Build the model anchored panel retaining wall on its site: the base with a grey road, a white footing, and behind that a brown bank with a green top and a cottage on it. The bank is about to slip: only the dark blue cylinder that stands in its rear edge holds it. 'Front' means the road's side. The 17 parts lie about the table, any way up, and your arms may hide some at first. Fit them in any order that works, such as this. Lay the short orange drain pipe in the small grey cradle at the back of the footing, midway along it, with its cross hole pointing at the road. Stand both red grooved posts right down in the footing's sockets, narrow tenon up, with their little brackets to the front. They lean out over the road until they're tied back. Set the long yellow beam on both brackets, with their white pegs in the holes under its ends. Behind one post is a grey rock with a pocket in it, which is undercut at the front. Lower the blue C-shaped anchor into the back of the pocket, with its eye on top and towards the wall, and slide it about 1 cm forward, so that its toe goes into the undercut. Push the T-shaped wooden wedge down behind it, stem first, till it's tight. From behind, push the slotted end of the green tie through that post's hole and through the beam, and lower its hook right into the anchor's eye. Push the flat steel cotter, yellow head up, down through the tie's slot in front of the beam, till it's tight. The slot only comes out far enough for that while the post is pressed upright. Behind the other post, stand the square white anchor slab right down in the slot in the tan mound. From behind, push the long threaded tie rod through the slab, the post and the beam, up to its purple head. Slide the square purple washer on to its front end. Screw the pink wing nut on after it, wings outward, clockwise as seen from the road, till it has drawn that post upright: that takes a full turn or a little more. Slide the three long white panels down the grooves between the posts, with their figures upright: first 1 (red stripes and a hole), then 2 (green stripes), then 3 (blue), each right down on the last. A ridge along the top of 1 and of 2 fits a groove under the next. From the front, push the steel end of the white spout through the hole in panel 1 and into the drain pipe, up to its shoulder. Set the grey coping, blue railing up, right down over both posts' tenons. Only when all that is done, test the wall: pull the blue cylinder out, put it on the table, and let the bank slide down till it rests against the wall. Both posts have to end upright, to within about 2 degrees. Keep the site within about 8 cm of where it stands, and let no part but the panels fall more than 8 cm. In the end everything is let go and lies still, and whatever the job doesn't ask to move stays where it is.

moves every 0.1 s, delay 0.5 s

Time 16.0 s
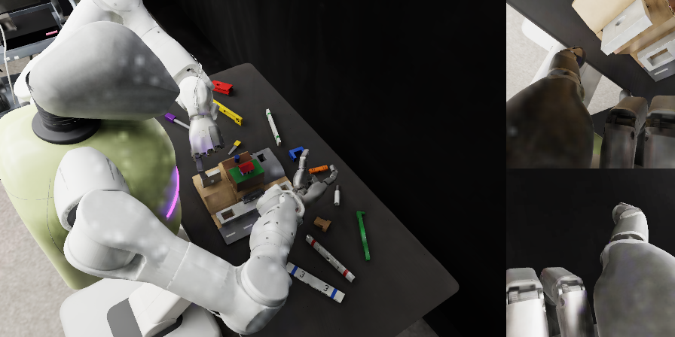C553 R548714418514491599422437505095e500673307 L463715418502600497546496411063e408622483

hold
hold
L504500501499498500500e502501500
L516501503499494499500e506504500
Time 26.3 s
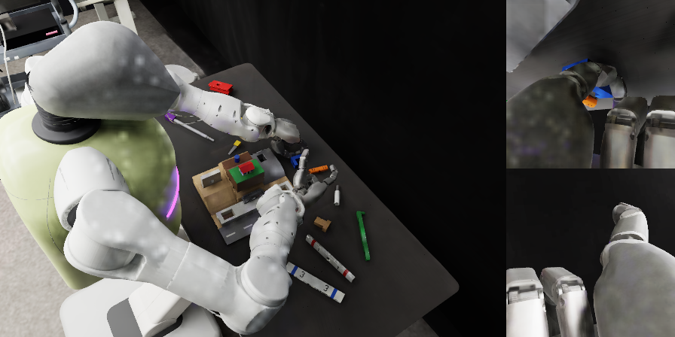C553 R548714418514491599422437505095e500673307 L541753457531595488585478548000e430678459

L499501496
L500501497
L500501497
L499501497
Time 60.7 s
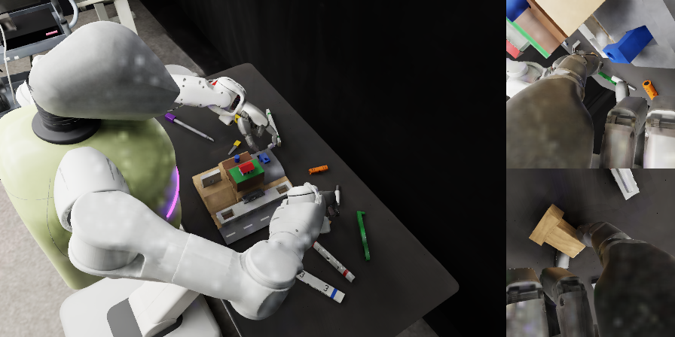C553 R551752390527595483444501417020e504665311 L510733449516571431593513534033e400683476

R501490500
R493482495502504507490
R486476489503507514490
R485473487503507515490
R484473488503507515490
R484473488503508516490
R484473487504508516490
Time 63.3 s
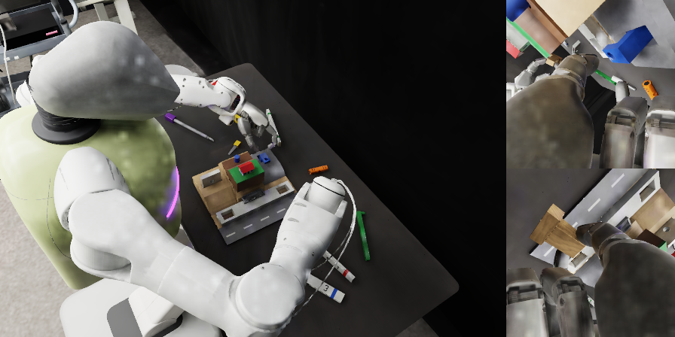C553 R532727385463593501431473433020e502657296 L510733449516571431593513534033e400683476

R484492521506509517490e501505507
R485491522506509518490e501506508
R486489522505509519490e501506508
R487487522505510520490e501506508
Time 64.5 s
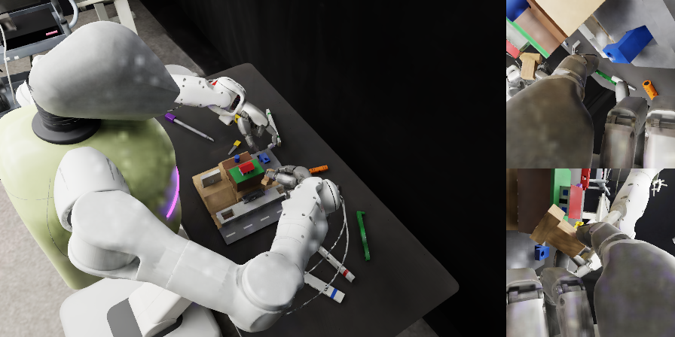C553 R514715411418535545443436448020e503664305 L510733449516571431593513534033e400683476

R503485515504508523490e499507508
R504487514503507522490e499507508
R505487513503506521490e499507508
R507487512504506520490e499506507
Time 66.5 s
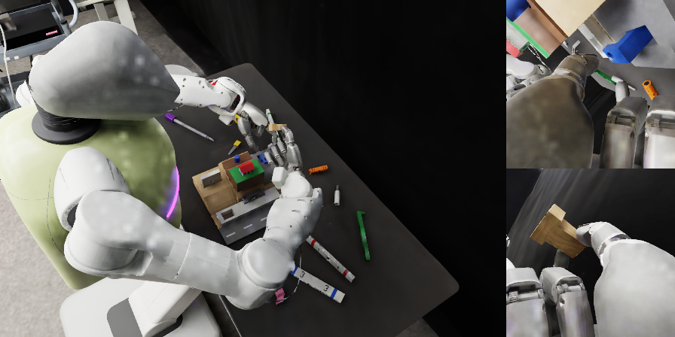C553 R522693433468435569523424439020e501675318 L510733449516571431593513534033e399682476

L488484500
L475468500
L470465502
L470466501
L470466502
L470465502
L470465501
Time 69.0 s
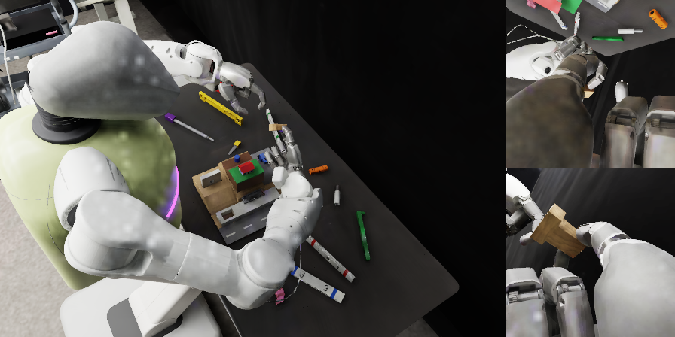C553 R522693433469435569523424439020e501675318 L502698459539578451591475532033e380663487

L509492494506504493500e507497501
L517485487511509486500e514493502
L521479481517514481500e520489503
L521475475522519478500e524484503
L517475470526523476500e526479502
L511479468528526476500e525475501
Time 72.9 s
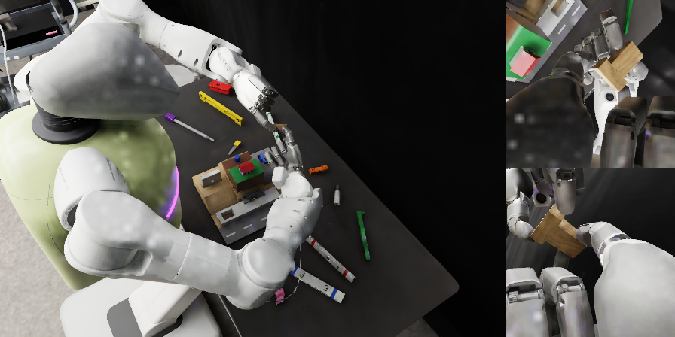C553 R522693433469435569523424439020e501675318 L515689433564572474536442427045e410637485

L500500500500500500470
L500500500500500500470
L500500500500500500470
hold
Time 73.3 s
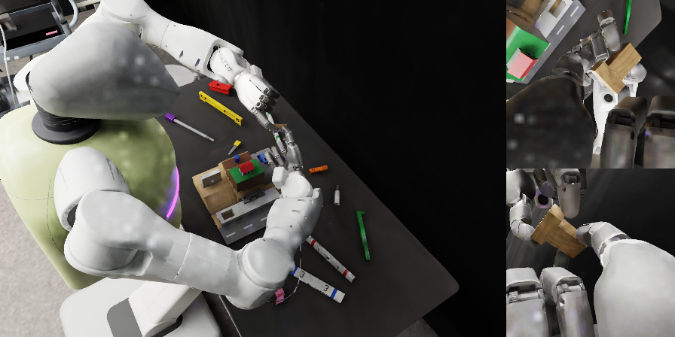C553 R522693433469435569523424439020e501675318 L516690432564572474536442427039e411636485

hold
hold
hold
R500500500500500501514
R500500500500500501508
R500500500500500500506
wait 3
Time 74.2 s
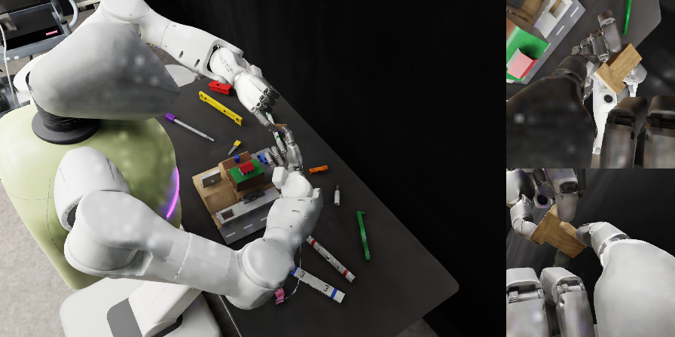C553 R522693433469435569523424439020e501675318 L516690432564572474536442427033e411636485

R499500499500500500514
R498500498500500500514
R500504495500501500508
R503508493
R504508492
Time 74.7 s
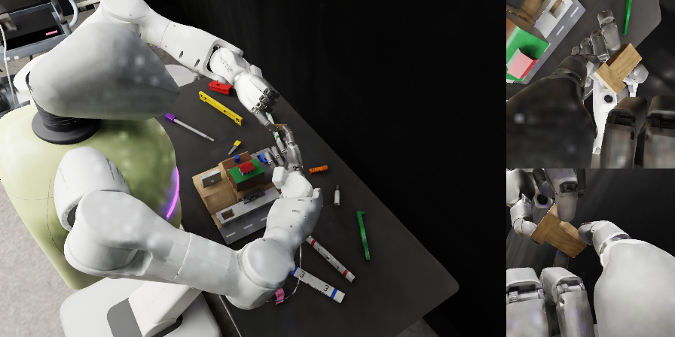C553 R522693433469435569523424439024e501675318 L516690433564572474536442427033e411636485

R503506493e503494501
R502506494e504493502
R503504495
R503505495
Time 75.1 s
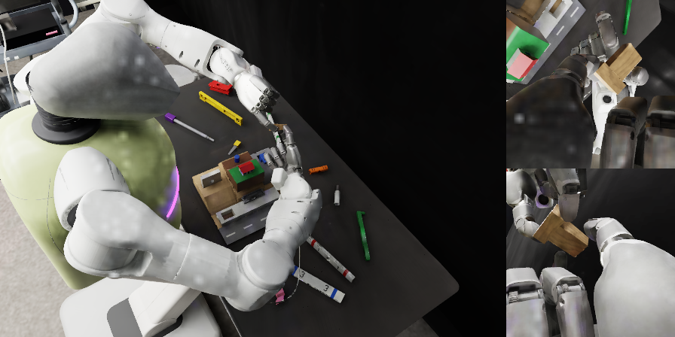C553 R522694432469435569523424439036e501675317 L516690433564572474536442427033e411636485

R503504495
R502504495
R502504495
R501502497
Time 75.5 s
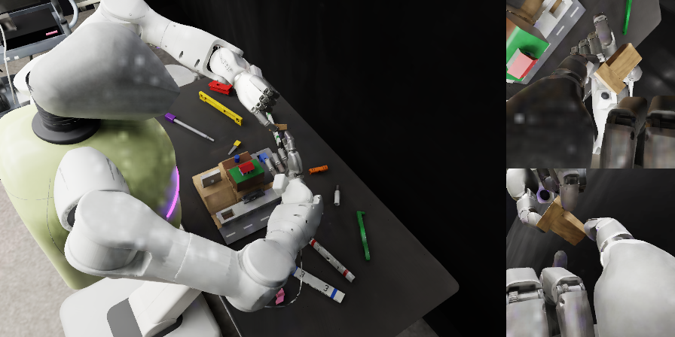C553 R523697429469435569523424439036e501674317 L516690433564572474536442427033e411636485

R502492495e505489497
R504483492e507483492
R504487494
R501498498
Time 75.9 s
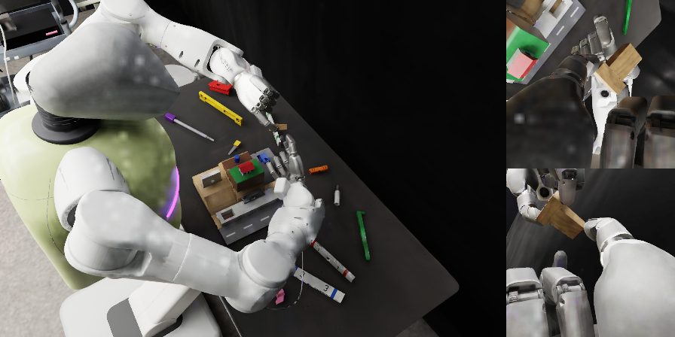C553 R524699428469435569523424439036e501674316 L516690433564572474536442427033e411636485

hold
hold
hold
L504501503498497501490e500503500
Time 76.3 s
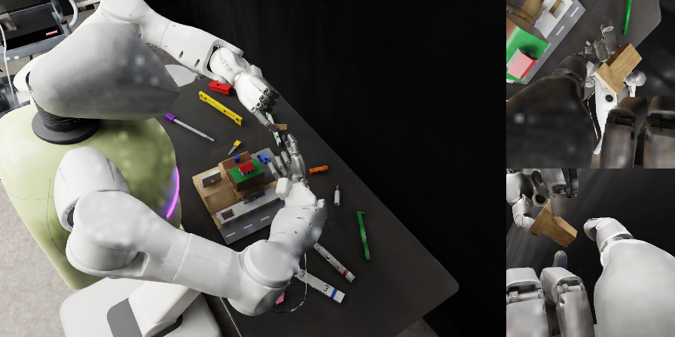C553 R525695425469435569523424439036e502671314 L516690433564572474536442427033e411636485

L512505512493489505490e500511501
L519512524487480511490e500521501
L520520534482474516490e498528501
L516529542477471520490e497533500
L509536544474470523490e495535499
L500541541474473524490e493533498
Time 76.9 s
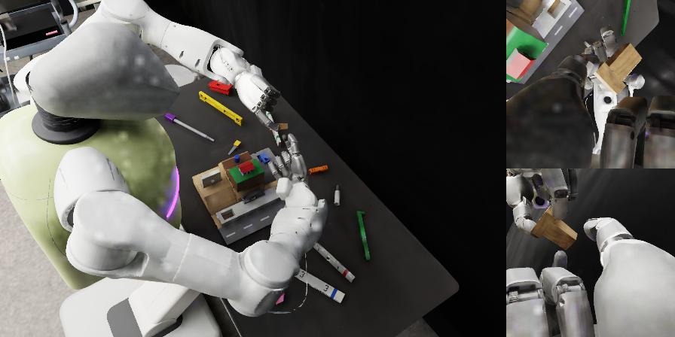C553 R525695425469435569523424439036e503670314 L517690434564573475540440431033e411638485

L493540535476477522490e492529497
L489533525481483518490e492522498
L491521514488490511490e495513498
L496508505495497504490e498505499
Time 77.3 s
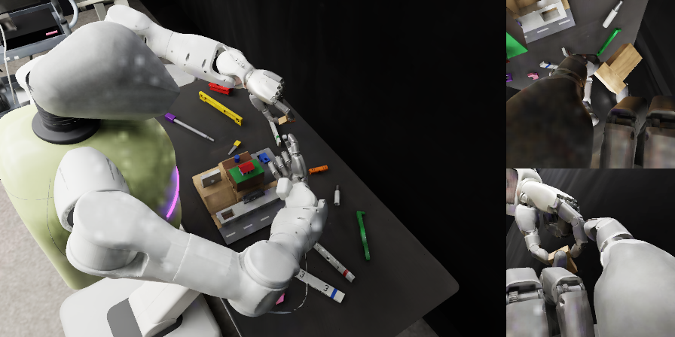C553 R525695425469435569523424439036e503670314 L525699449554581476576441472033e410649485

L499502501
hold
hold
hold
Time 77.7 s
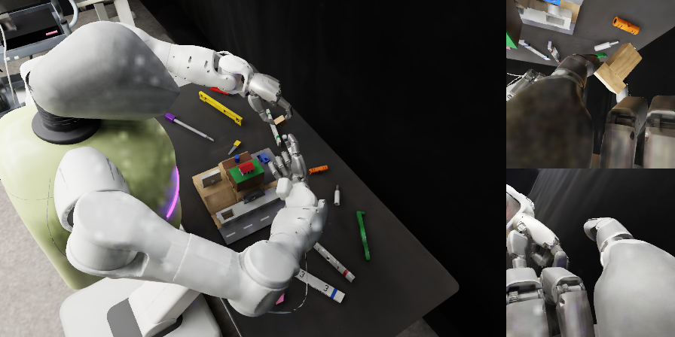C553 R525695425469435569523424439036e503670314 L523714463539585463592464513033e407660484

L496507497496499503490e498505499
L486524490486495510490e494515497
L473541482475492518490e490525495
L465545478470492522490e486529493
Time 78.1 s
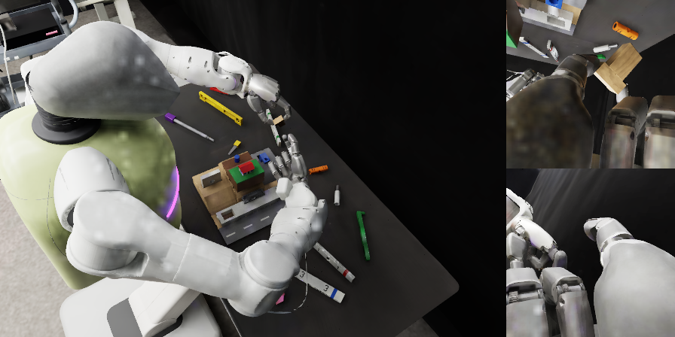C553 R525695425469435569523424439036e503670314 L523715464538584462593466516033e406662484

L467537479472493520490e486526492
L477523485481496513490e490517494
L491510494493498505490e496507498
L499501499
hold
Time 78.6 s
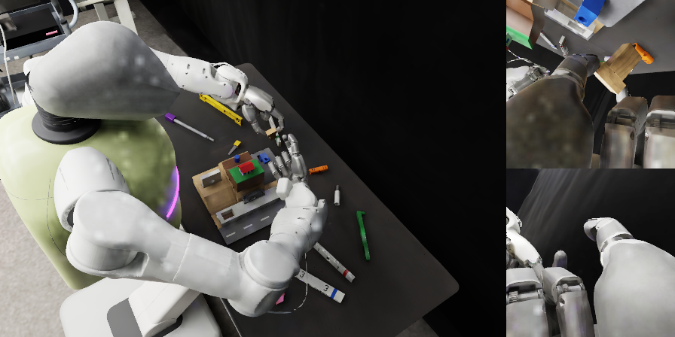C553 R525695425469435569523424439036e503670314 L515726458526578443595490529033e404668482

hold
hold
R496500504498498498500e502497503
R483500515493494493500e506488508
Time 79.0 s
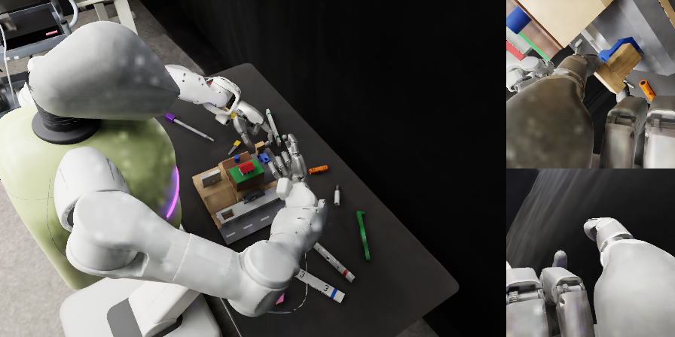C553 R525695425469435569523424439036e503670314 L507735453518567428593512534033e400675480

R469501526486489486500e511475514
R462506527481487478500e513464518
R463512521478487472500e512455519
R473516511478489468500e509451518
R488518501479491466500e505450515
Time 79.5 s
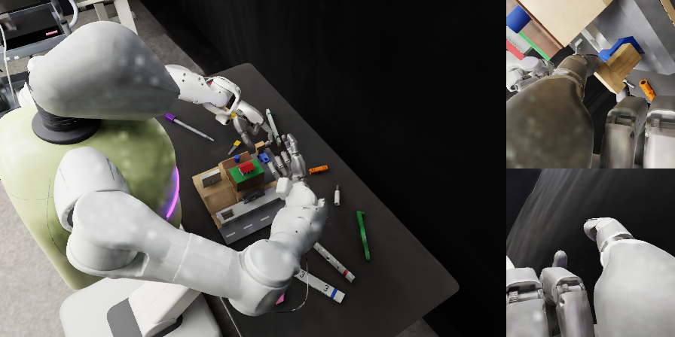C553 R523695427466438570522422442036e503668315 L507735453518567428593512534033e400674481

R501516493482494468500e501454512
R507510490487496475500e498463507
R507505493493498485500e498478504
R503502497498499494500e499491502
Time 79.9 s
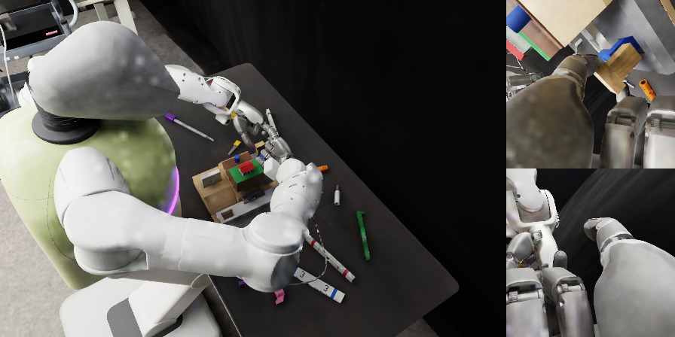C553 R509700436437477575499405470036e508653321 L507735453518567428593512534033e400674481

hold
hold
hold
hold
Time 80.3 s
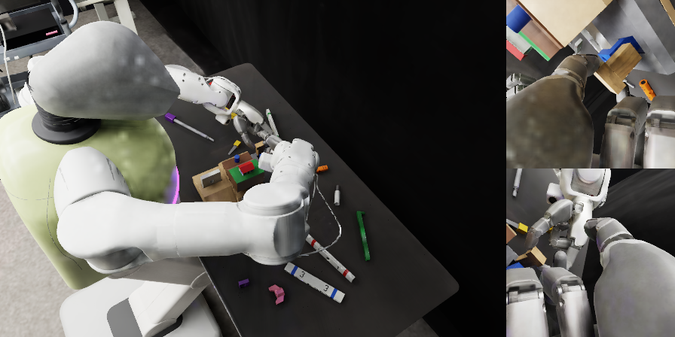C553 R509705433431522569462408491036e508636326 L507735453518567428593512534033e400674481

L500501498
L501501497
L501501497500501500490
L501501496
L501501496
L501503498
L501504499
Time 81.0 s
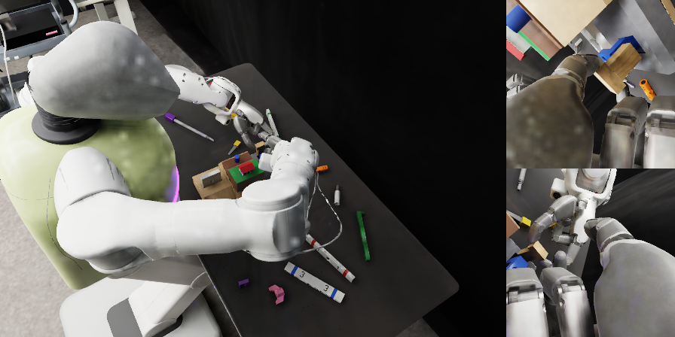C553 R509706433432525569459409492036e508634326 L507735453518567428593512534033e400674480

L500504499
L499504499
L499504499
L500504499
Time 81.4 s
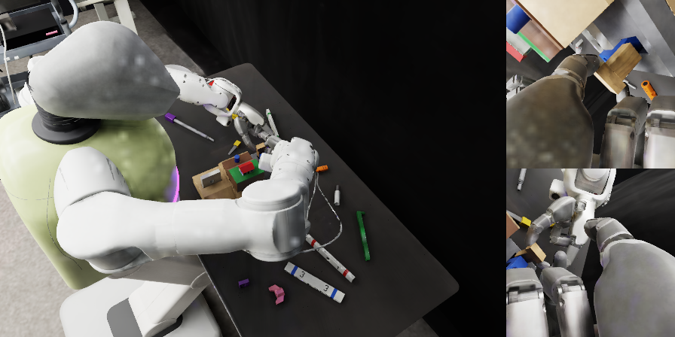C553 R509706433432525569459409492036e508634326 L508735452518567428593512534033e401675480

L500504500
L500504500
L500504499
L500504499
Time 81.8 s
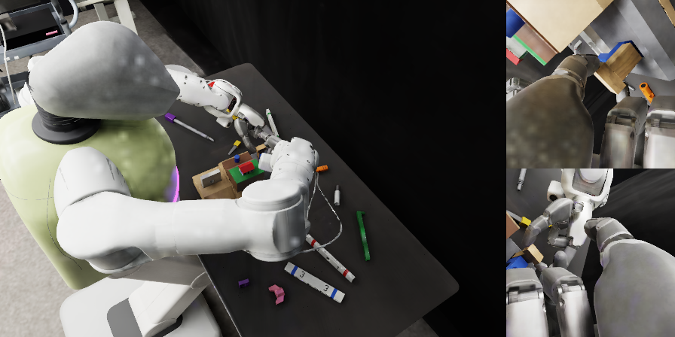C553 R509706433432525569459409492036e508634326 L508737452518567428593512534033e401675480

L499504499
L499503499
L500504499
L500504499
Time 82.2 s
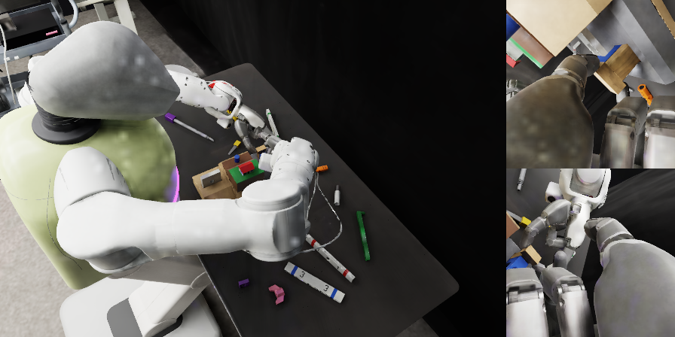C553 R509706433432525569459409492036e508634326 L508738452518567428593512534033e402676479

L500504499
L500503500
L499502499
hold
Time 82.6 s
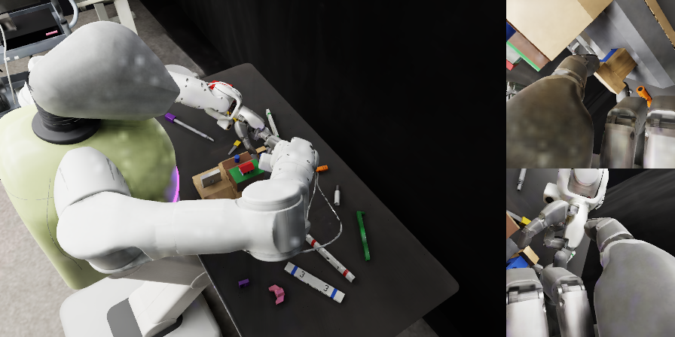C553 R509706433432525569459409492036e508634326 L508739451518567428593512534033e402677479

hold
hold
hold
L500502500
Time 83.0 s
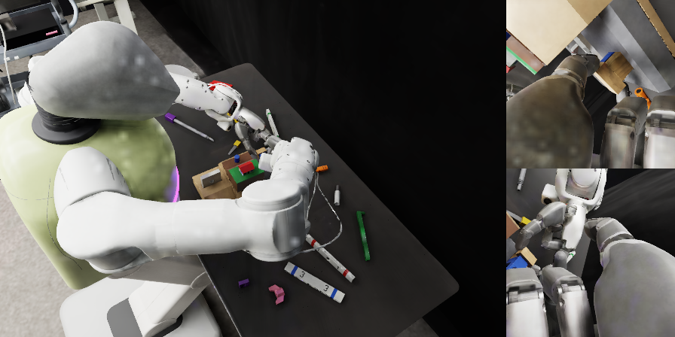C553 R509706433432525569459409492036e508634326 L508741451518567428593512534033e403677478

L500503500
L500503500
L500503500
L500504500
L500504500
L499504500
L499505500
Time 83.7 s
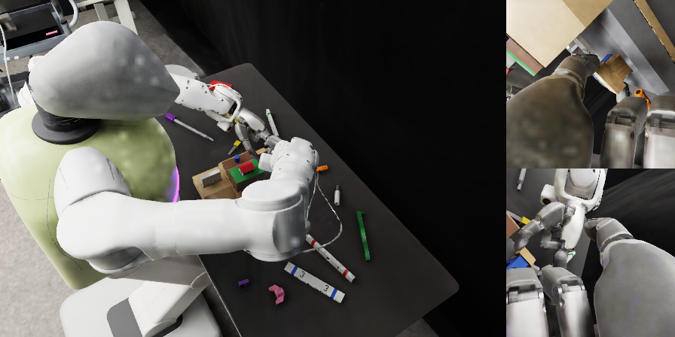C553 R509706433432525569459409492036e508634326 L508741451518567428593512534033e403677478

L499504500
L500504500
L500503500
L500500500500500500490
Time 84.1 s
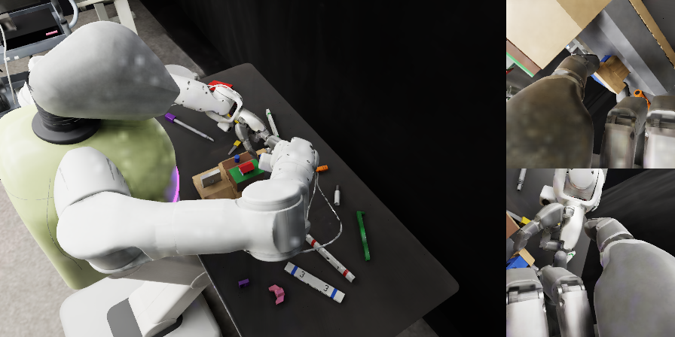C553 R509706433432525569459409492036e508634326 L508742451518566427594511534033e404678478

hold
hold
hold
L500501500500500500514
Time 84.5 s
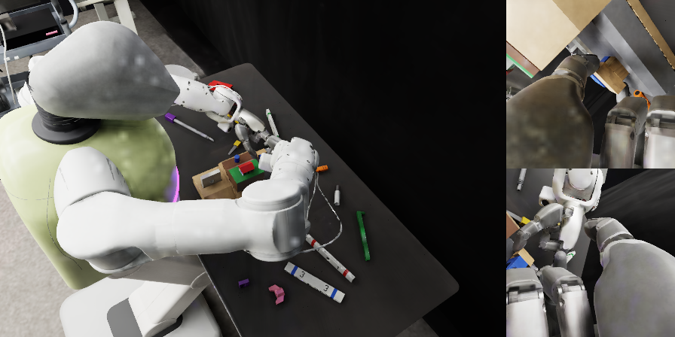C553 R509706433432525569459409492036e508634326 L508742451518566427594511533033e404678477

L500501500500500500508
L500501500500500500508
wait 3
L499500501500500500511
L499501502500500500511
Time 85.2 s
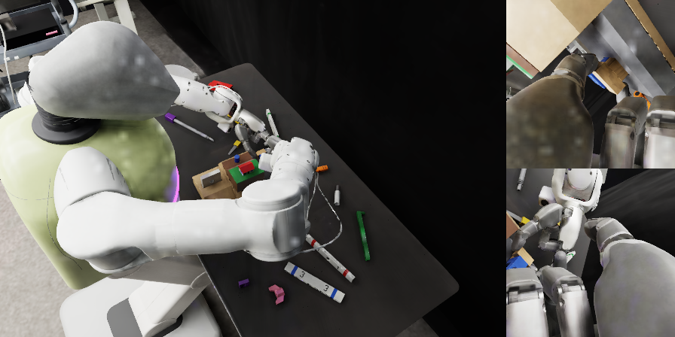C553 R509706433432525569459409492036e508634326 L508742451518566427594511533035e404678477

L499492503500500500506
L500483504
L502479506
L502480505
L501488503
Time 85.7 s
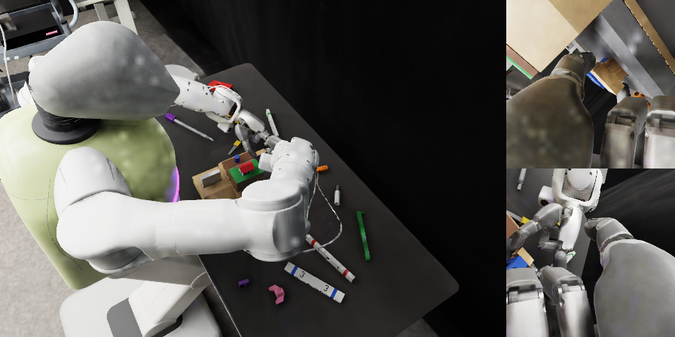C553 R509706433432525569459409492036e508634326 L508743452518566427594511533042e404678477

L500497502
hold
hold
hold
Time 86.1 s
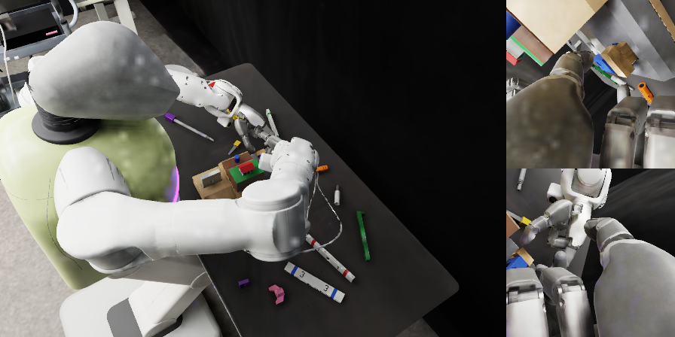C553 R509706433432525569459409492036e508634326 L508736453518566427594511533045e402676479

hold
R501500501e500500501
R502501502500499497500e500501501
R503503503500498495500e500503502
R505504505501497494500e501506504
R507506506501496492500e501508505
R509507508501496489500e501509505
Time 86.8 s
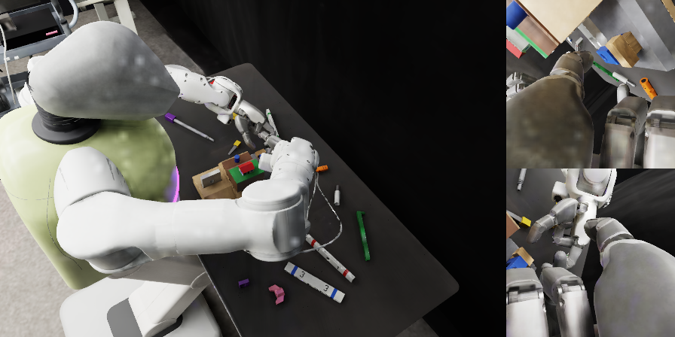C553 R509706433432525569459409492036e508634326 L508734454518566427594511533045e402675480

R510507509502495488500e500511506
R512508510502495487500e500512507
R514510510502495486500e500514508
R516510510502495485500e500515508
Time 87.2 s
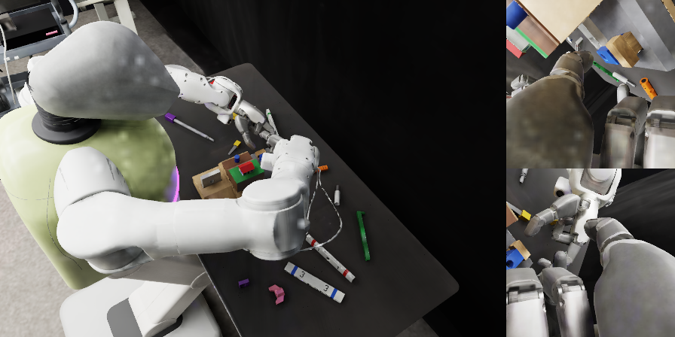C553 R511707434431530566452413489036e508636328 L508734454518566427594511533045e402675480

R518511510501495484500e499516508
R520512510501495483500e498517509
R521513509501496483500e498518509
R522514508500496483500e497519508
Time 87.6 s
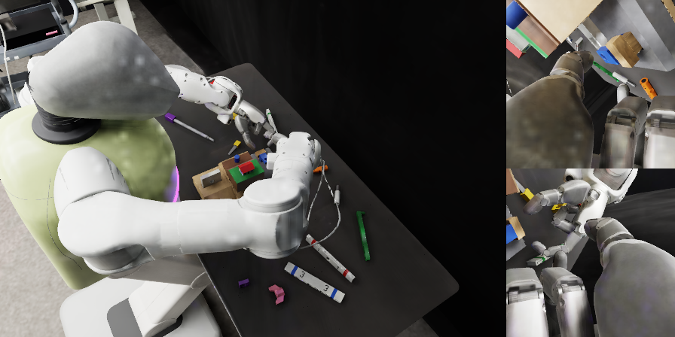C553 R516710438433541562437424483036e508641330 L508734454518566427594511533045e402675480

R523515507499497484500e496520509
R523516505499497484500e496519508
R524517502499497484500e495519507
R525518500498498485500e495519507
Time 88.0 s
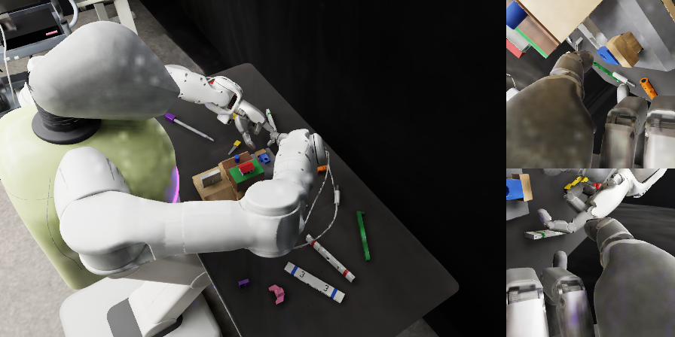C553 R524715442441556558422442476036e508648334 L508734454518566427594511533045e402675480

R524519498497499486500e494518507
R522520496496499486500e494518506
R522521494496499487500e494517506
R520521492496500489500e493516505
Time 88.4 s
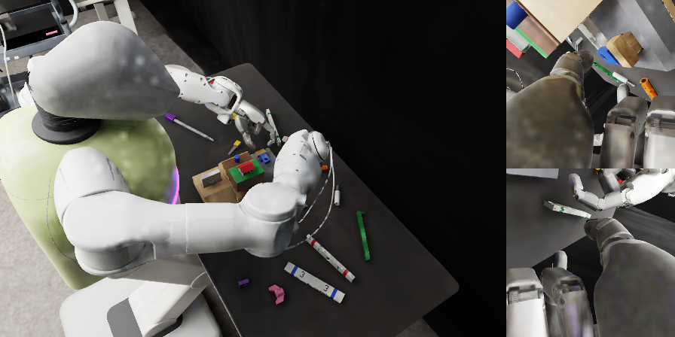C553 R535721445454571554411464472036e506656337 L508734454518566427594511533045e402675480

R518520491495500490500e494515504
R516520490495500491500e494514504
R513519490495500492500e494513503
R511517490495500493500e495511502
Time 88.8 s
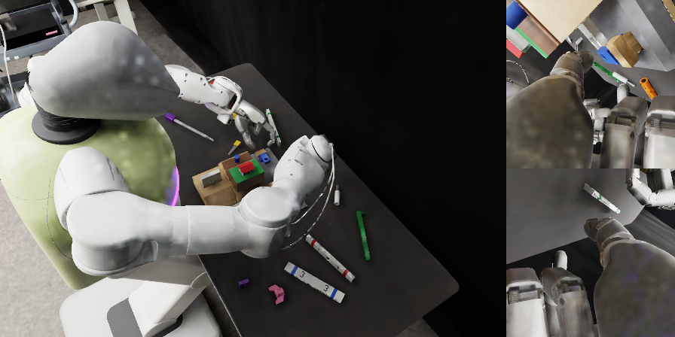C553 R545729443470582549406483471036e504663340 L508734454518566427594511533045e402675480

R509515491496500495500e495509502
R507512492497500496500e496507501
R504509494498500497500e497505501
R503506496e498503501
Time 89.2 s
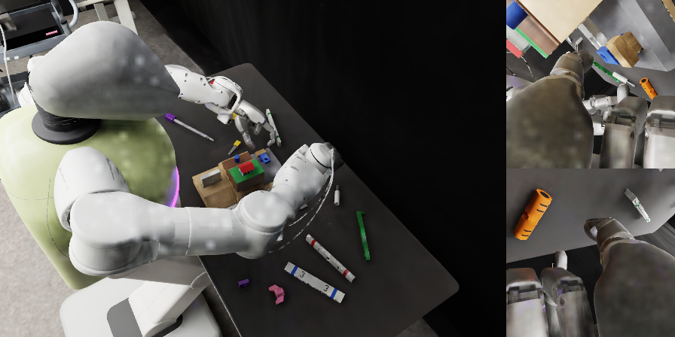C553 R553737439483589543404495472036e501669342 L508734454518566427594511533045e402675480

R501502499e499501501
R500500500
hold
hold
